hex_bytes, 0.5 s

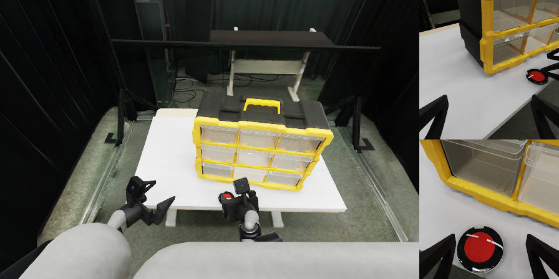R 82 654 364, -29 46 84, 95 1 32, 71. L -145 571 330, 61 26 75, 77 0 -63, 84. Camera 704, 0 72 70, 100 0 0

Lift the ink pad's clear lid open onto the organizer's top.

7EE72F7FF8C773478E1EF8008008008008008000E1
